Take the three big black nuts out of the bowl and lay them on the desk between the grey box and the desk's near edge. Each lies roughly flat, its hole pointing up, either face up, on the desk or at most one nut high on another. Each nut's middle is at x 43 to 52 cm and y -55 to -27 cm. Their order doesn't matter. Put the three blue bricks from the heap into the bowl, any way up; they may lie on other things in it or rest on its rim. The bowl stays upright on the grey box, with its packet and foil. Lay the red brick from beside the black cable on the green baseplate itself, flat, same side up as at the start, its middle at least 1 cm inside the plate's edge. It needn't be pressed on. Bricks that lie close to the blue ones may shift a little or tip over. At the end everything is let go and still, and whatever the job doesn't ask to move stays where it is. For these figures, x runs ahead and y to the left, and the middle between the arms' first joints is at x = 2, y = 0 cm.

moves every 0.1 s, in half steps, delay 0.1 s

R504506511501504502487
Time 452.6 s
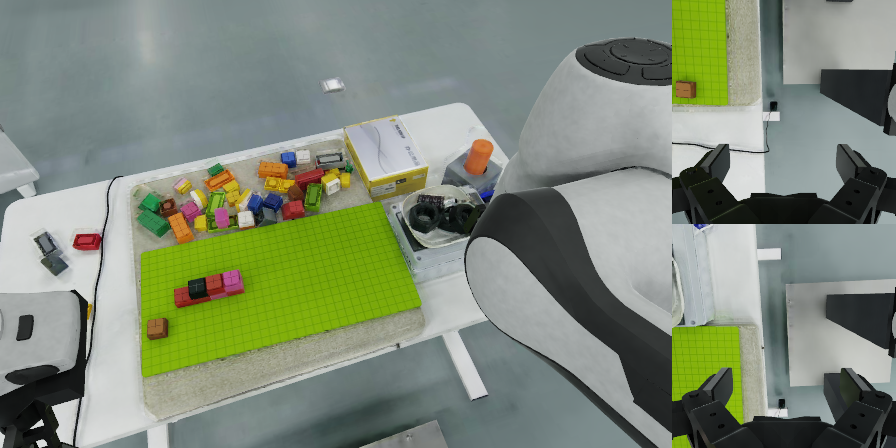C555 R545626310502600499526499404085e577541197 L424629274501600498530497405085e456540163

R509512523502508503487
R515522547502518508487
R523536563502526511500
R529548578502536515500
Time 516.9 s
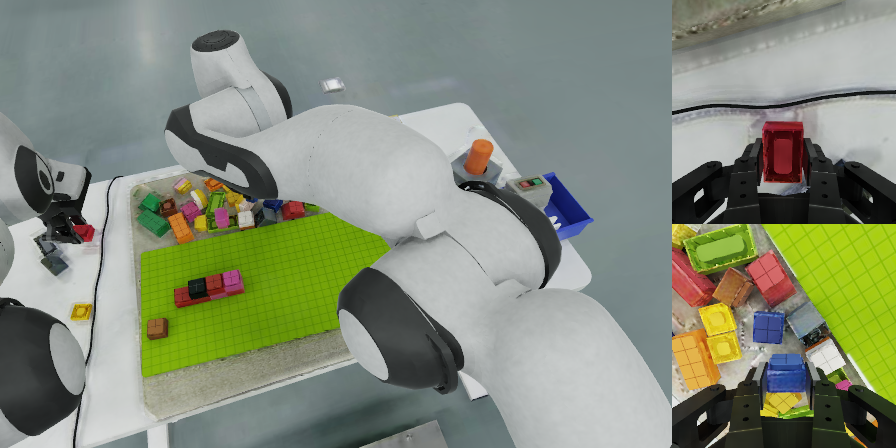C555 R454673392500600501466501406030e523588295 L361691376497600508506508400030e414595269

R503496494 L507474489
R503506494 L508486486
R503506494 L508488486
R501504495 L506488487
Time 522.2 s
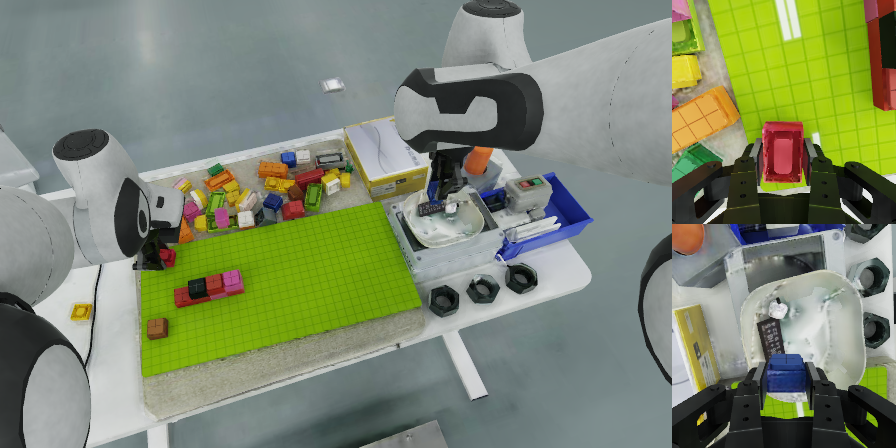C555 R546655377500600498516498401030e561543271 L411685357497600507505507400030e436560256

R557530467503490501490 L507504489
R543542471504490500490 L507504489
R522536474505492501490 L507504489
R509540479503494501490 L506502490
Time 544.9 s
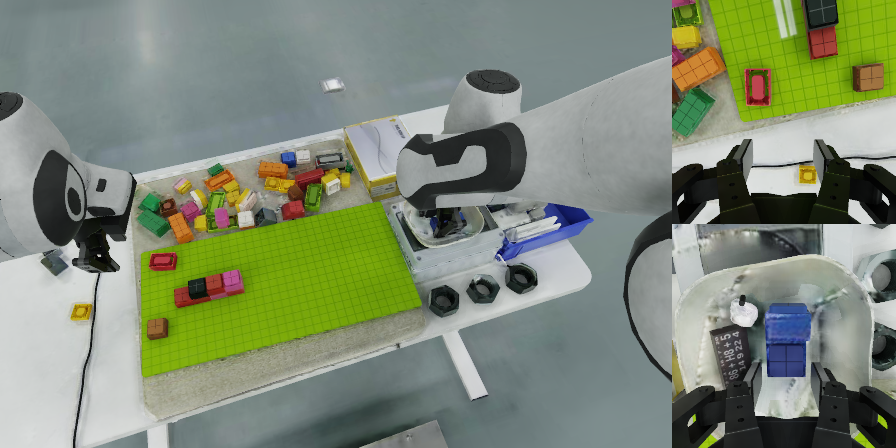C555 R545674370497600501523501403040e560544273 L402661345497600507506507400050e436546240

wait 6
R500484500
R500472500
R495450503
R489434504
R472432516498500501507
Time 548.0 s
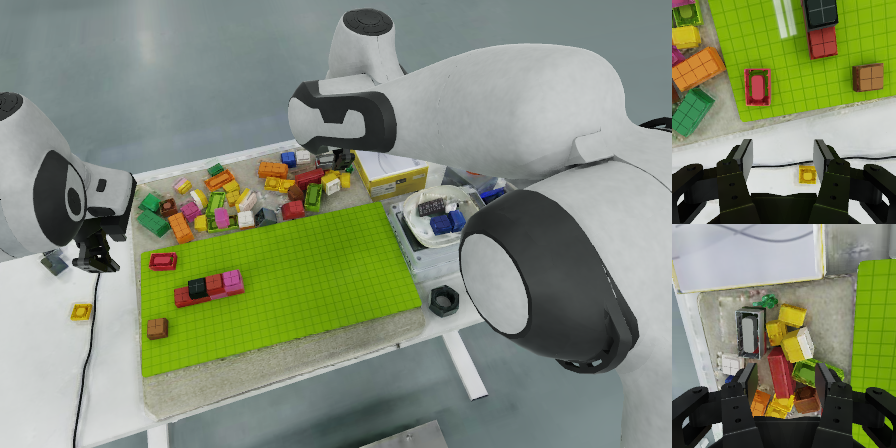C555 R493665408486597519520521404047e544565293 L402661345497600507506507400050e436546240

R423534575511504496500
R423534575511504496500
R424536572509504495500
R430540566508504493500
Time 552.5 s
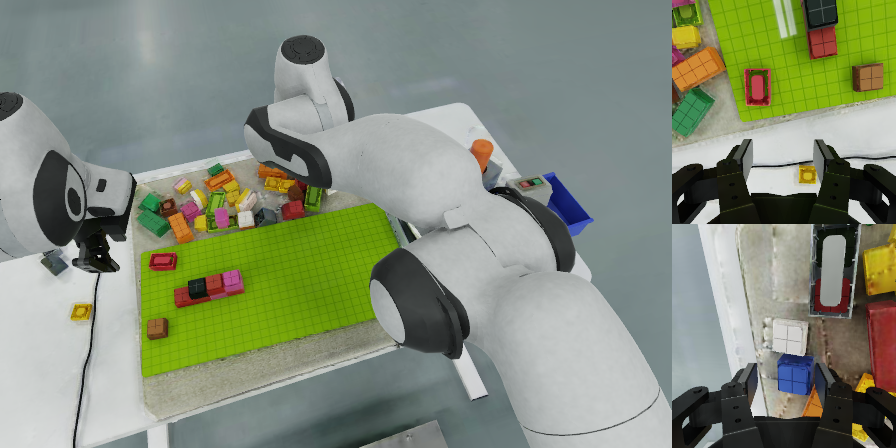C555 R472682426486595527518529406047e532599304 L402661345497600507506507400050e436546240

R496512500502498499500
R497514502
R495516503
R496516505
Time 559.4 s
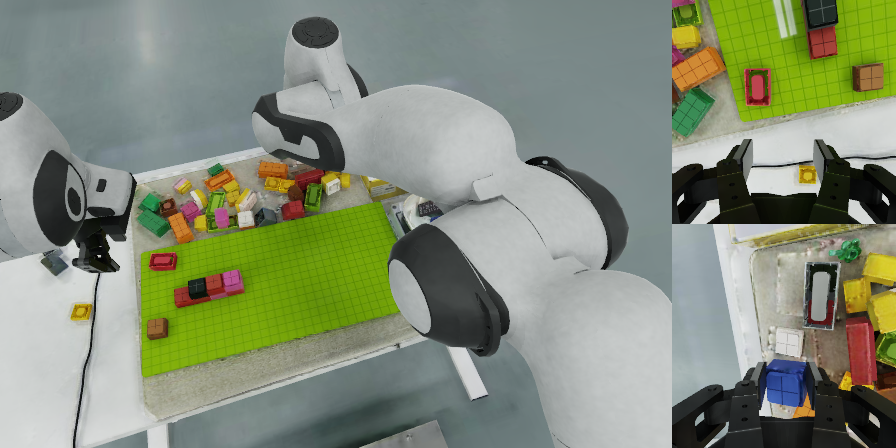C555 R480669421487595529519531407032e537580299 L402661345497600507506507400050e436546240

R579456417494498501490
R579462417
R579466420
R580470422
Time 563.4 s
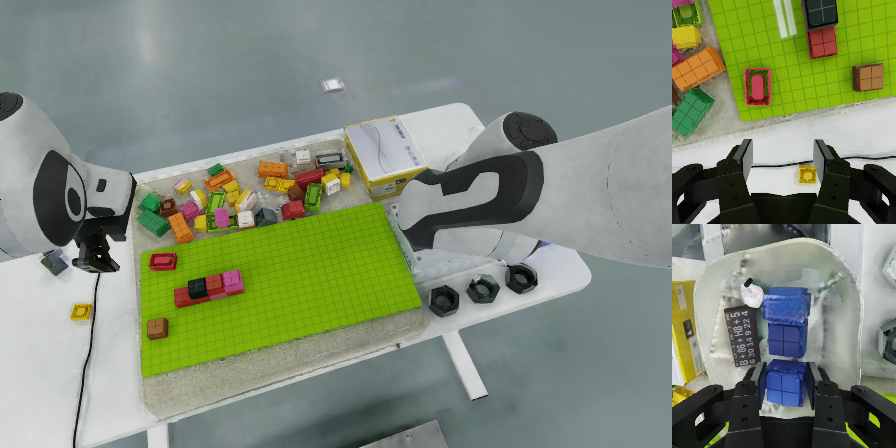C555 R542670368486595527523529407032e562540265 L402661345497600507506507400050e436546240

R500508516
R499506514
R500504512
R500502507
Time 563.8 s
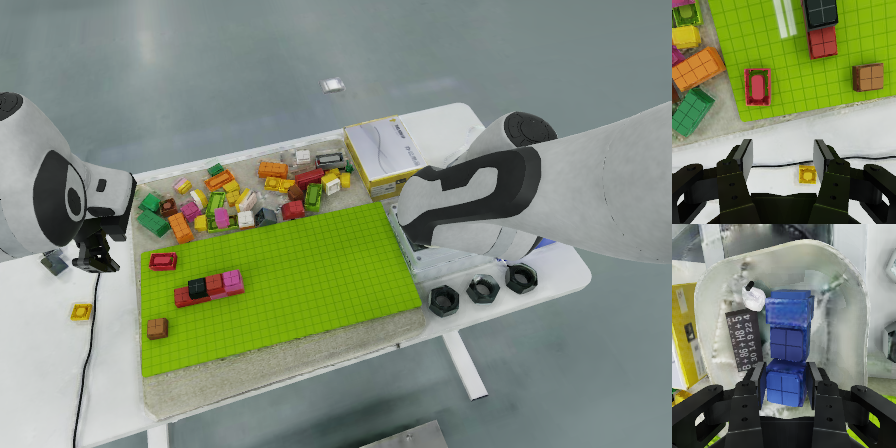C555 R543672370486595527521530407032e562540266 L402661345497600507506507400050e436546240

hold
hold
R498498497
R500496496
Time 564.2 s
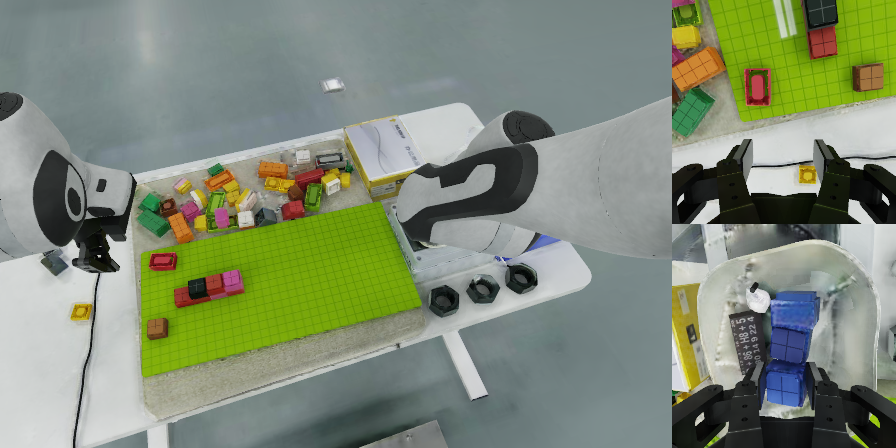C555 R543672370485595527521530407032e562541267 L402661345497600507506507400050e436546240

R501496497
R501498497
R501498497
R501498497
R501498497
R501498497
R501498497500500500514
R501498497500500500508
R501498497500500500508
R501498497
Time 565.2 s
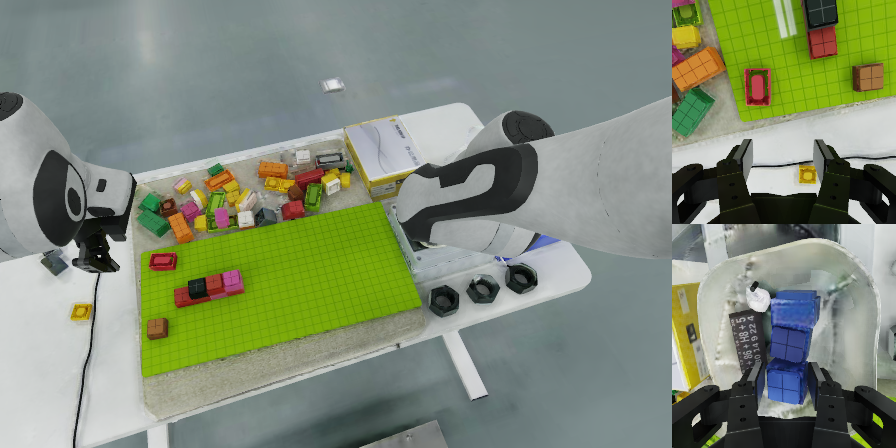C555 R542672370485595527521530407039e562541267 L402661345497600507506507400050e436546240

R501498497
R501498497
R501498497
R501498497
R501498497
R501498497
R501500495
R501500495
R501490497
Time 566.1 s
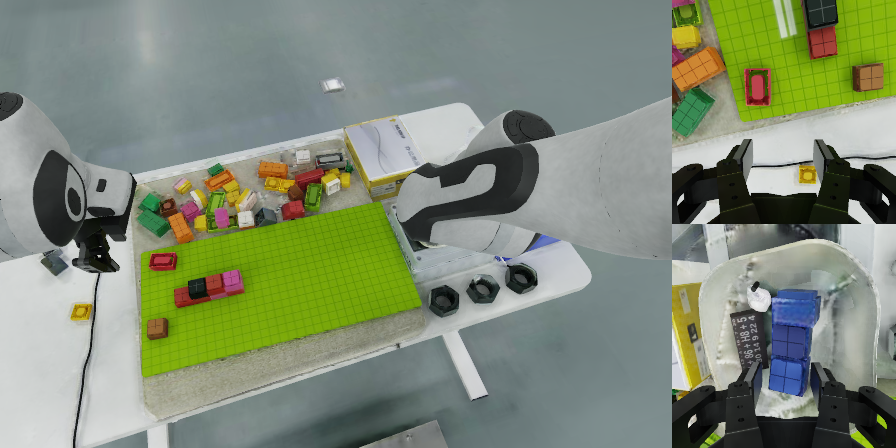C555 R543672370485595527521530407040e562540267 L402661345497600507506507400050e436546240

R500478500
R500460500
R500444496
R503430489
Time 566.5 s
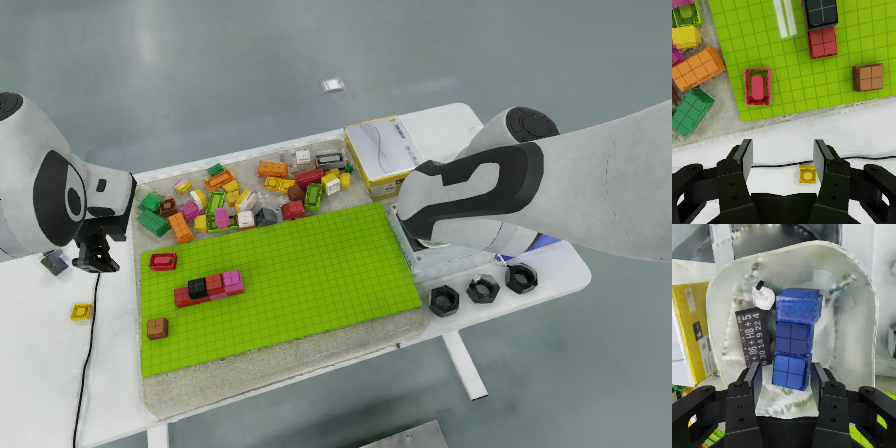C555 R542668370485595528521531407040e562539263 L402661345497600507506507400050e436546240

R507422484
R510424478
R514432471
R513446470497502495500
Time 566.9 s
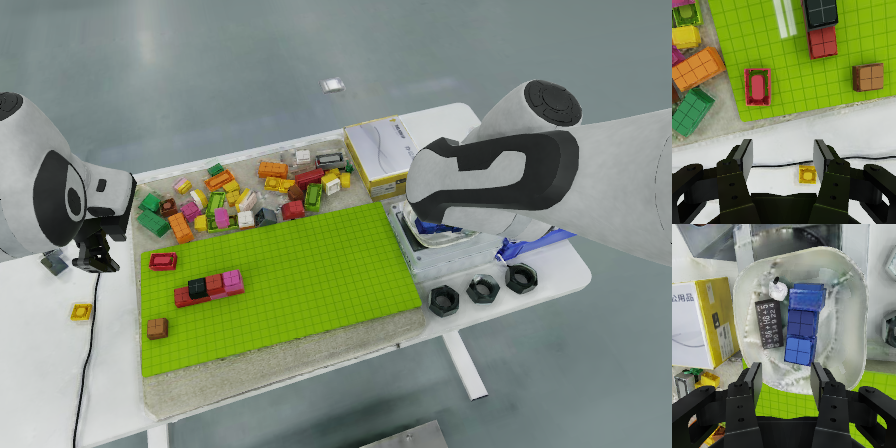C555 R542656369483594528521531408040e563536255 L402661345497600507506507400050e436546240

R514456471497502495500
R513474479497502495500
R511490487497502495500
R509500492496502493500
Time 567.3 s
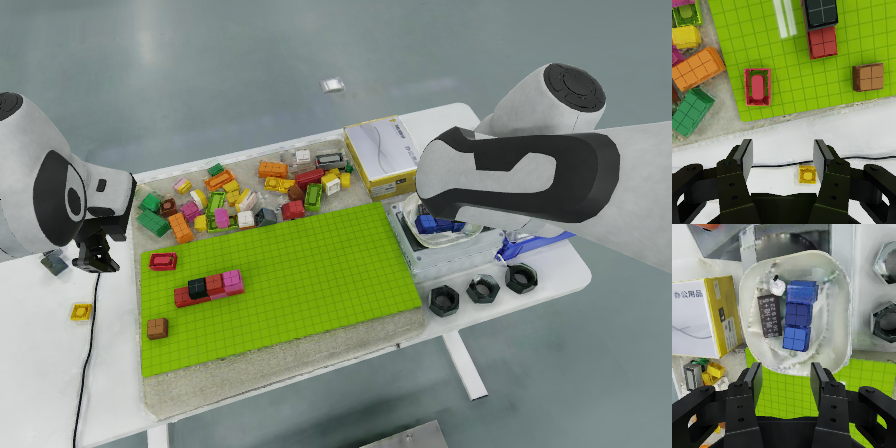C555 R543650366483594529522532408040e564534249 L402661345497600507506507400050e436546240

R510506497496502493500
R508506498496502493500
R509504499497504495500
R505504501
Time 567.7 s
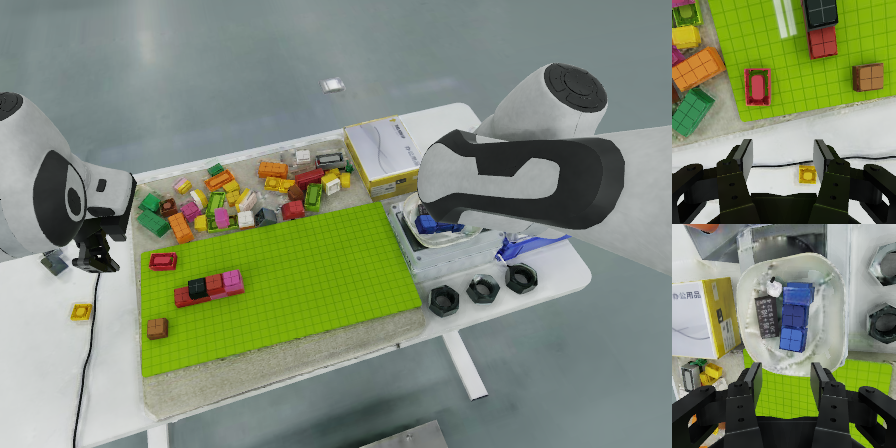C555 R544650365484595528522531407040e564534248 L402661345497600507506507400050e436546240

R503502501
hold
hold
R497500502
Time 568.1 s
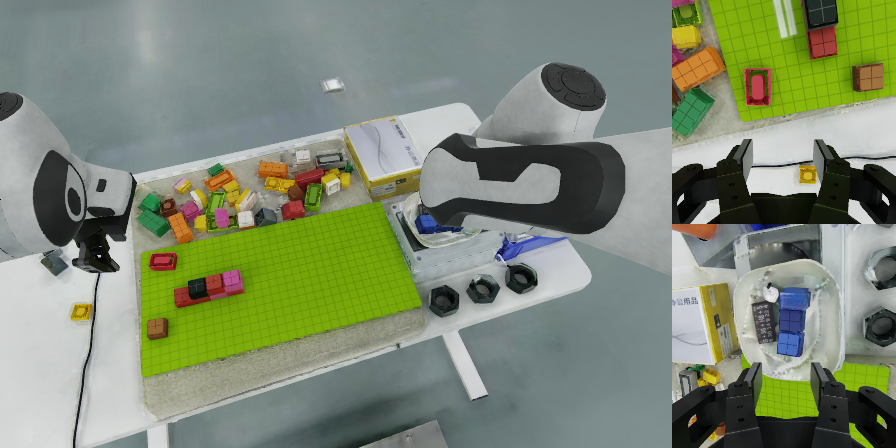C555 R544650365486595527521530407040e564534248 L402661345497600507506507400050e436546240

R497500502
hold
hold
hold
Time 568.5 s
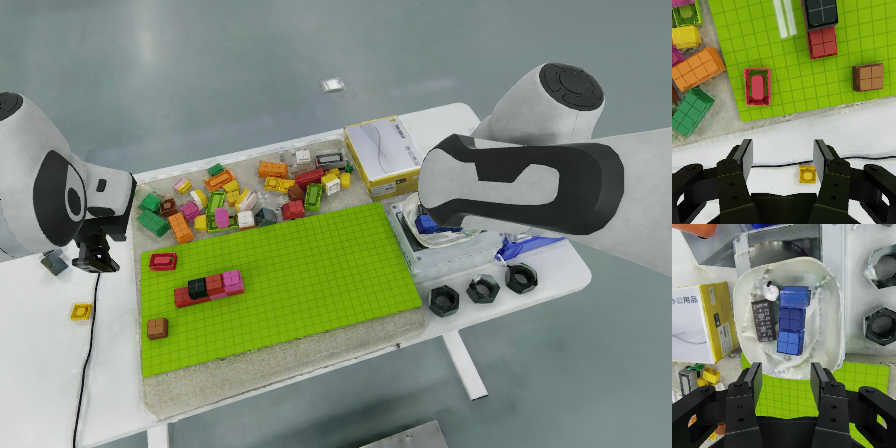C555 R544650365486595527521530407040e564534248 L402661345497600507506507400050e436546240

hold
hold
hold
hold
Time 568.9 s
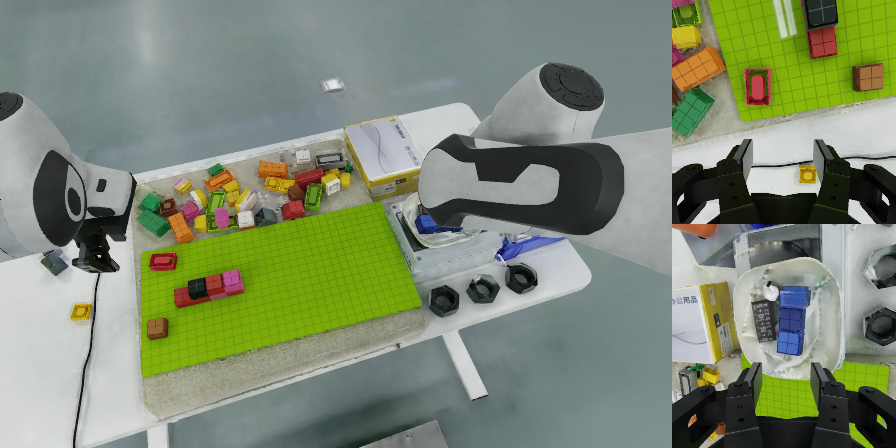C555 R544650365486595527521530407040e564534248 L402661345497600507506507400050e436546240

hold
hold
hold
hold
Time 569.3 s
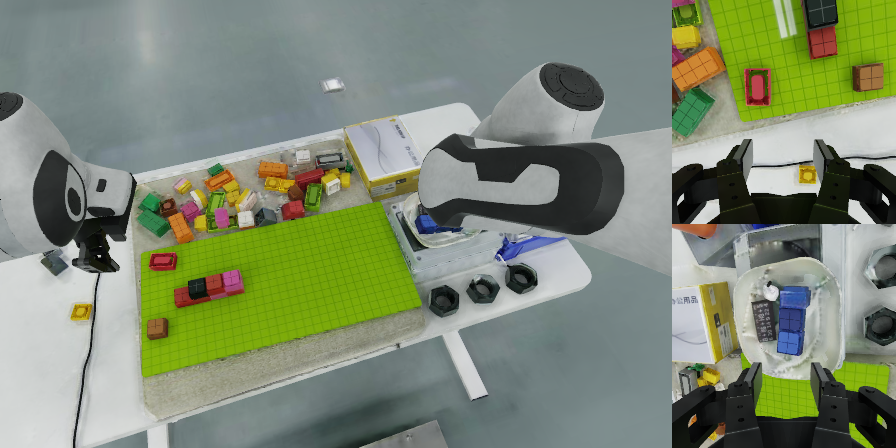C555 R544650365486595527521530407040e564534248 L402661345497600507506507400050e436546240

hold
hold
hold
hold
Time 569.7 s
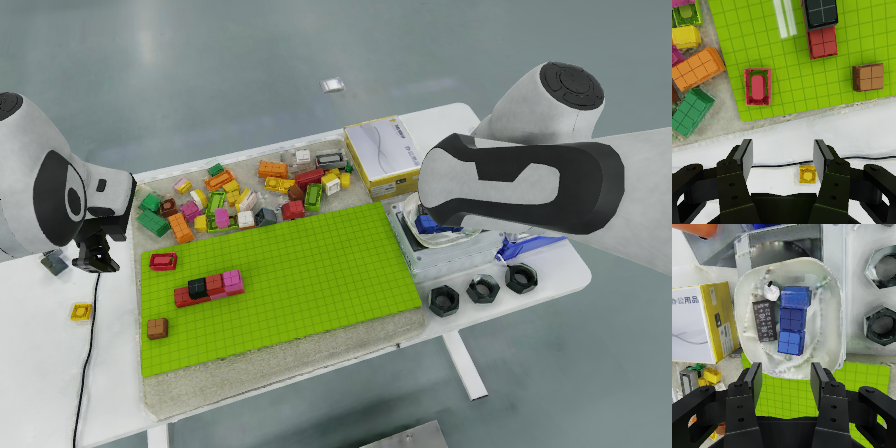C555 R544650365486595528521530407040e564534248 L402661345497600507506507400050e436546240

done
